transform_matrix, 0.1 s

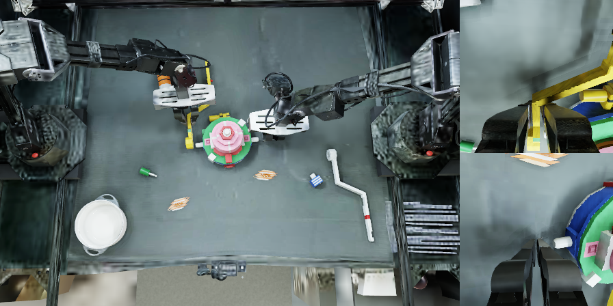R 17 -98 16, -3 25 -97, -6 97 25, 0. L 58 104 25, -27 -5 -96, 9 -100 2, 6. Camera -264 -1 990, 24 0 -97, -1 -100 0
right matrix: -0.997 -0.063 -0.032 0.017 -0.069 0.966 0.249 -0.098 0.015 0.250 -0.968 0.016; gripper: 0.000
left matrix: 0.959 0.094 -0.267 0.058 0.084 -0.995 -0.046 0.104 -0.270 0.021 -0.963 0.025; gripper: 0.006

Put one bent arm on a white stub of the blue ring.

right matrix: -0.998 -0.066 -0.025 0.016 -0.070 0.969 0.238 -0.099 0.008 0.240 -0.971 0.013
left matrix: 0.957 0.083 -0.278 0.055 0.076 -0.996 -0.037 0.106 -0.281 0.015 -0.960 0.019; gripper: 0.000
